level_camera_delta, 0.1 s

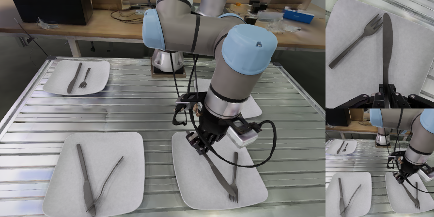R 142 422 271, 0 100 1, -89 0 -45, 10. Camera 483, 5 71 70, 100 -7 0

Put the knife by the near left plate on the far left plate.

R485516491499494500490
